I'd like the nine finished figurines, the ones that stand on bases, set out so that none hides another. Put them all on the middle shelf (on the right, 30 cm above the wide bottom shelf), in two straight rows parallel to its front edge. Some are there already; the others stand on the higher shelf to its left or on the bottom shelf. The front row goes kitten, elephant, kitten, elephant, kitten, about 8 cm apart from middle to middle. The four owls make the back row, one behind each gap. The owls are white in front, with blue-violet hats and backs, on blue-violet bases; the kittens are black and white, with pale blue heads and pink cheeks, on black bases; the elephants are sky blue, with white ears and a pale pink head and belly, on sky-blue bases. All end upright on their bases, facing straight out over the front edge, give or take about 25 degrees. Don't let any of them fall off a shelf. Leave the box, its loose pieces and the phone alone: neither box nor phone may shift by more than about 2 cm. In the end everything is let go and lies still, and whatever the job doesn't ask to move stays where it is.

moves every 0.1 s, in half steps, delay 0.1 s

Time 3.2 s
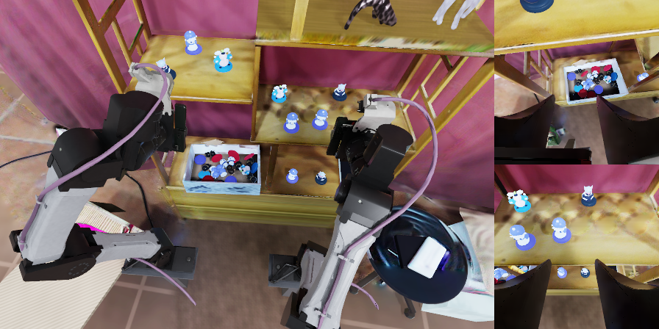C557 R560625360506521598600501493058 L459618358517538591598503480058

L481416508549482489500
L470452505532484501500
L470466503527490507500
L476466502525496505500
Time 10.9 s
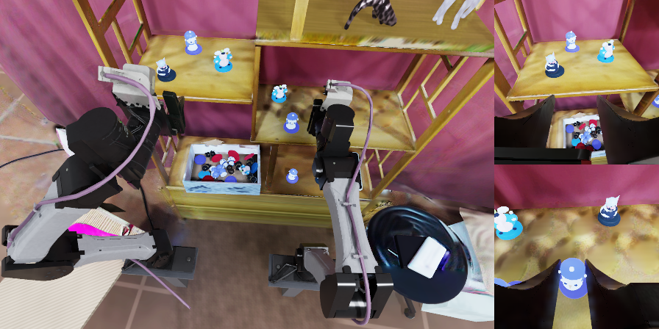C557 R554640391512516598599501488031 L459598361517492598599501483058

R500502500500500500483
R500500498500500500483
R500492498
R500484498
R500476498
R500468500
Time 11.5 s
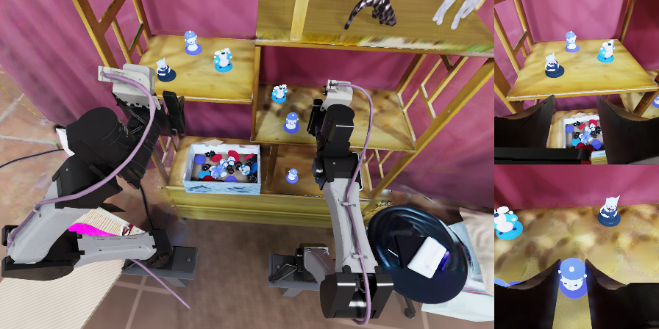C557 R554640391512516598599501488031 L459598361517492598599501483058

R500468500
R500468500
R500468500
R500468500
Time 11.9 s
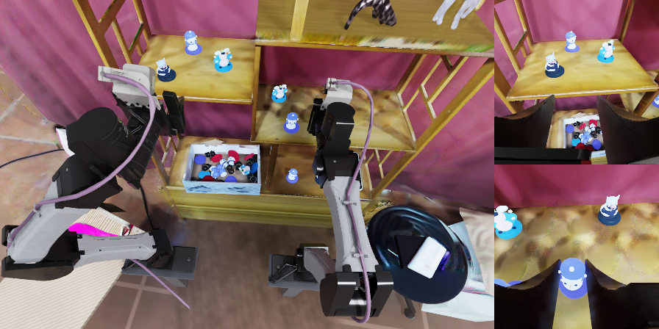C557 R554640391512518598599500488031 L459598361517492598599501483058

R500468500
R500472498
R500478498
R500488498
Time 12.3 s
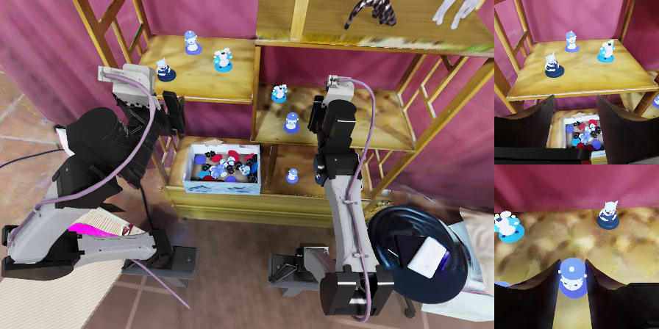C557 R554638391512517598599501488031 L459598361517492598599501483058

R500494498
hold
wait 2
R512492501
R524486501500496500490
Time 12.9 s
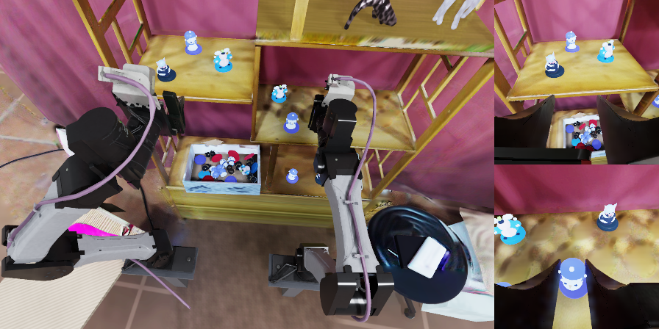C557 R554637391512516598599501488031 L459598361517492598599501483058

R545484507500494500490
R552488513500488500490
R558498516498482500490
R558502518498476500490
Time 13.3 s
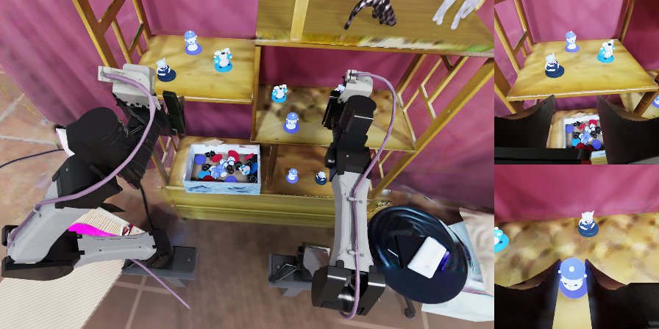C557 R563634391515515598599501485031 L459598361517492598599501483058

R542500518498476500490
R540500518500472500490
R546500519502472500490
R556502518502474498490
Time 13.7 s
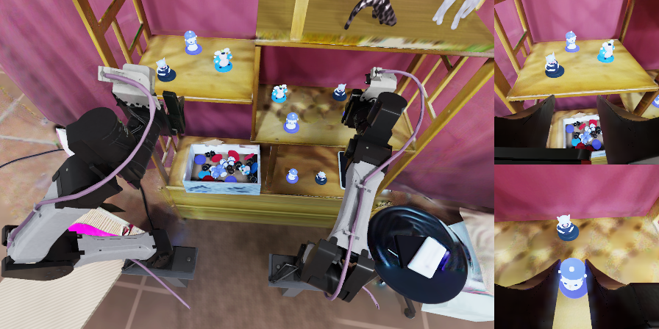C557 R577634393509517598600502491031 L459598361517492598599501483058

R554508518502474498490
R546508517502474498490
R538506514502476500490
R517504510502480500490
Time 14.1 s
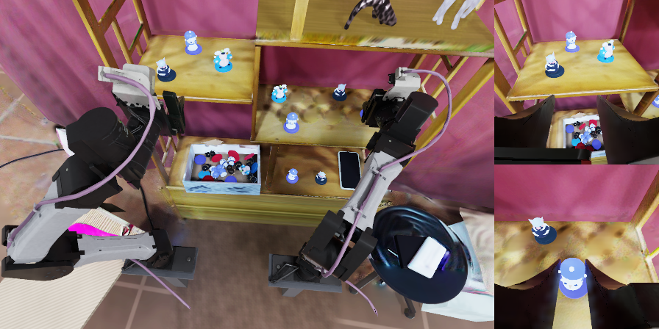C557 R590635395502517599600503498031 L459598361517492598599501483058

R513506509502484498490
R513508509504486498490
R519512508502490498490
R517516508500490500490
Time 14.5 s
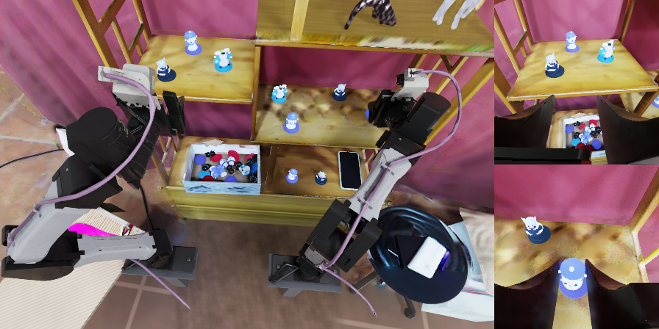C557 R593636396496516599600503503031 L459598361517492598599501483058

R511512507500492500490
R507512505502494500490
R505512506502494498490
R505522506
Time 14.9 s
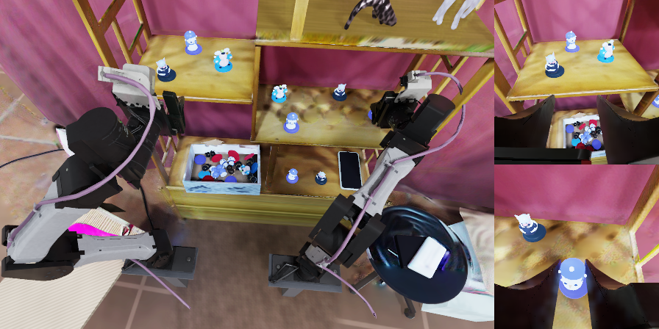C557 R596637397494515599600502506031 L459598361517492598599501483058

R507532505
R506534503
R504538504494496505490
R502538502495496507490
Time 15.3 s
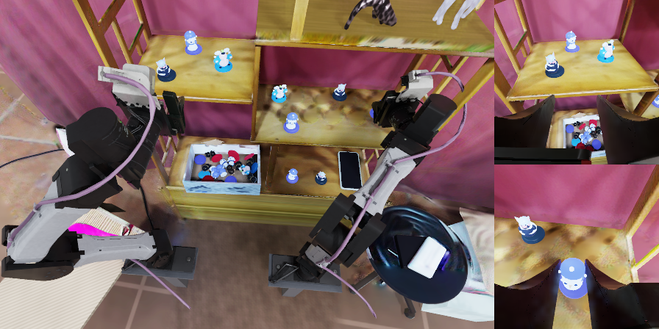C557 R596636397494513599600500507031 L459598361517492598599501483058

R502538504495498507490
R500536502495498507490
R500538502494498505490
R500532502494498505490
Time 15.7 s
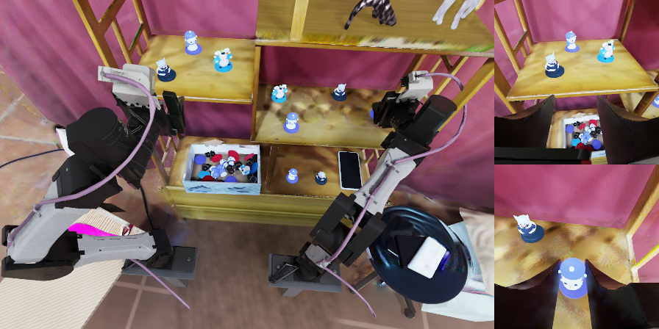C557 R596638397493514599600500507031 L459598361517492598599501483058

R502522502
R500508500
R500504500
R500504500
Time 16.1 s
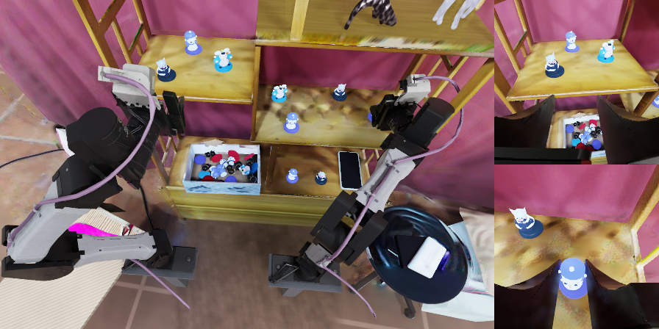C557 R596640397492515599600502508031 L459598361517492598599501483058

R500504500
R500504500
R500504500
R500504500
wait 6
R500504500500500502529
R500504500500500502529
R500500500500500500521
R502484500
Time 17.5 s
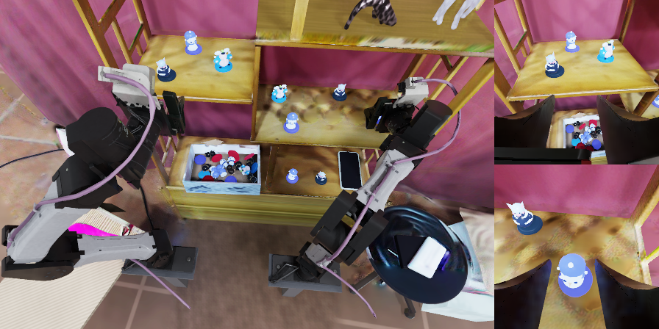C557 R596643397491517598600503508058 L459598361517492598599501483058

R502484500
R502484500
R502484500
R503478486
R503470472
R499462456
R492448445505498493500
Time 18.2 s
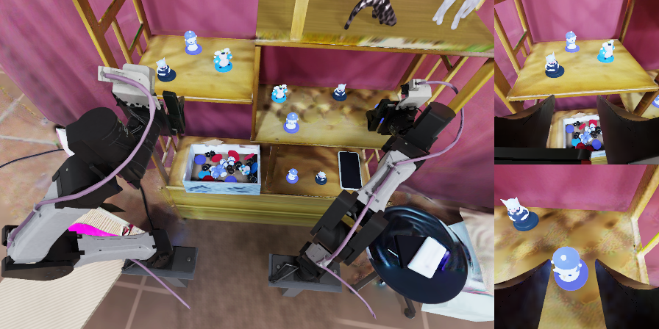C557 R598644395493519598600506506059 L459598361517492598599501483058

R477438434507504491500
R466432427509510489500
R449440439507518489500
R445462451501526492500
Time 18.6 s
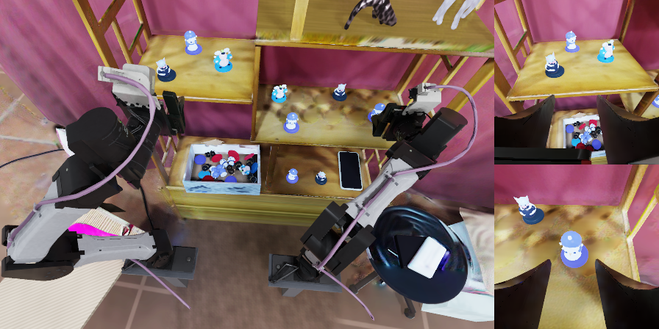C557 R598639386496518598600506503059 L459598361517492598599501483058

R449490477496534498500
R454506499492536505500
R463512514491540507500
R472514519491544507500
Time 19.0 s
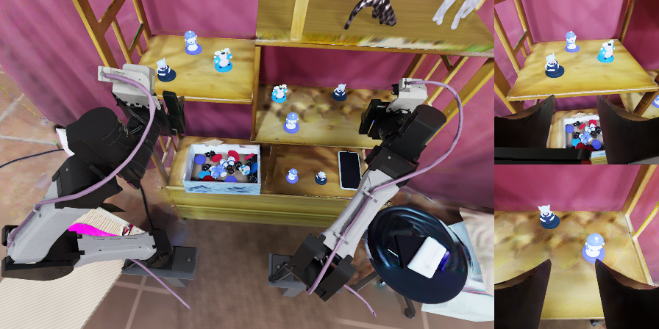C557 R585631382509517598600500491059 L459598361517492598599501483058

R477508527492546505500
R481500528494546503500
R484492536496548502500
R487484546498550502500
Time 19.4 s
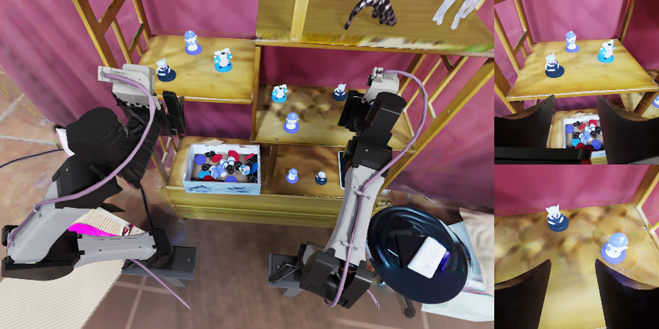C557 R577634388522523595597500477059 L459598361517492598599501483058

R488482556498550502500
R494482555498548504500
R497484549500544504500
R503482526504534502500
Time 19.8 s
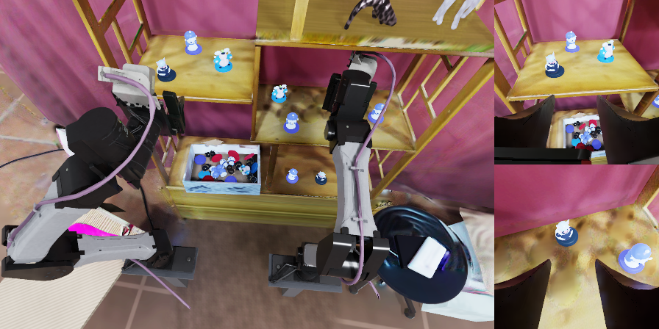C557 R571634400538528588592499461059 L459598361517492598599501483058

R502480520504528502500
R502476518504524502500
R497478526504518504500
R494488523502516504500
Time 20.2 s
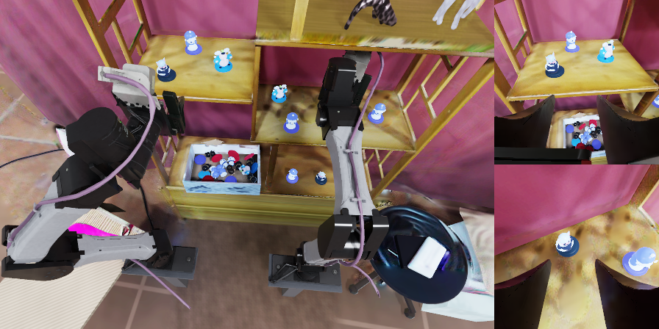C557 R571633405549529582586498449059 L459598361517492598599501483058

R492488519504512502500
R490486517504510502500
R492484515504510502500
R492484515504510502500
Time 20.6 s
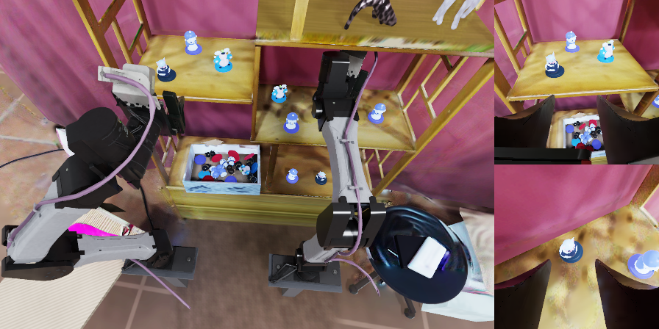C557 R571633408553530579584498445059 L459598361517492598599501483058

R490488515504508502500
R489490511504506502500
R490490505502504502500
R492488501
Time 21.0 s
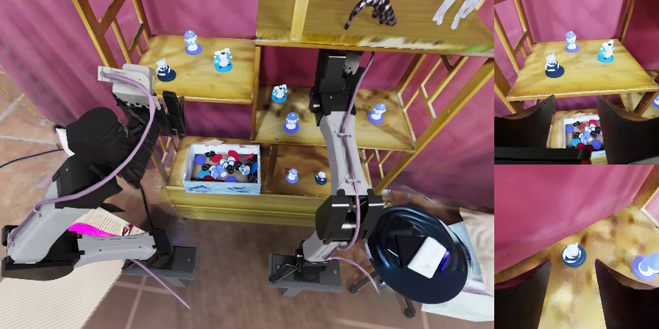C557 R571633410555530578582498443059 L459598361517492598599501483058

R492486501
R492488503
R492490503
R492492501
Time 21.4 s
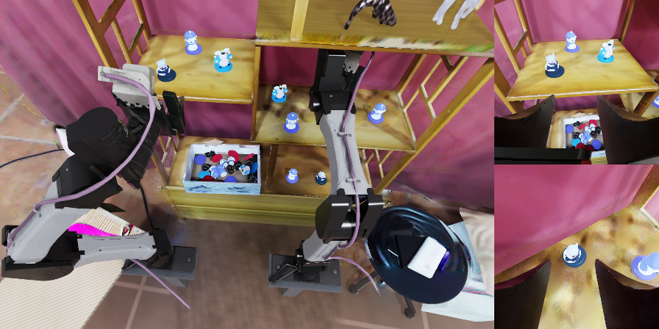C557 R570632411555530577582499442059 L459598361517492598599501483058

R496496500
hold
hold
hold
